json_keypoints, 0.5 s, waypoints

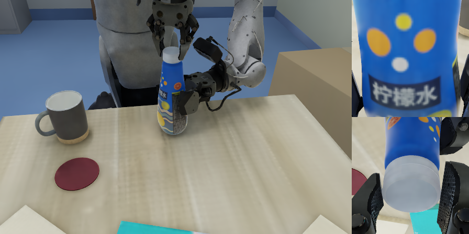R 233 95 209, -1 0 -100, 34 94 0, 43. L 236 89 103, 50 -87 1, -87 -50 0, 74. Camera 797 45 478, -79 8 -61, 9 100 2
{"right": {"points": [234.4, 94.4, 328.9, 222.6, 65.4, 208.9, 244.4, 124.6, 209.0]}, "left": {"points": [176.3, 193.2, 101.7, 195.6, 65.8, 102.9, 276.9, 112.6, 102.9]}}

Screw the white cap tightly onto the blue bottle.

{"right": {"points": [233.1, 95.3, 329.0, 213.2, 74.1, 209.2, 251.2, 116.0, 208.8]}, "left": {"points": [176.2, 193.4, 101.6, 205.7, 72.1, 102.7, 266.1, 106.7, 102.7]}}
